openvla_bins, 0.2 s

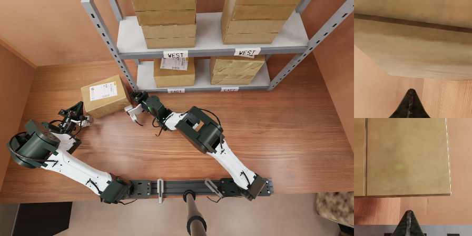R -221 -119 808, -78 -54 30, -4 -44 -90, 0. L -465 -69 798, 30 -89 35, 12 40 91, 0. Camera 786, -4 -33 -94

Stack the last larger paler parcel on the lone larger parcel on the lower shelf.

123 121 132 133 128 135 0 129 127 132 130 125 131 0
